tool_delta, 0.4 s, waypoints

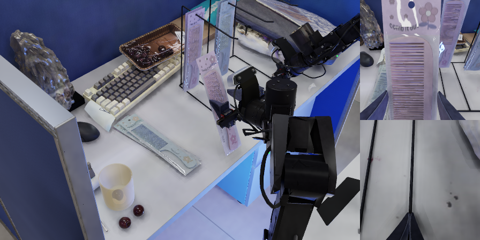R 310 831 1057, -50 78 37, 75 17 64, 4. L 105 669 769, -65 22 73, 75 3 66, 60. Camera 843, 0 70 72, 100 0 0

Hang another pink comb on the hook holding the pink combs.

R500500500500500500496 L513528477497537503486
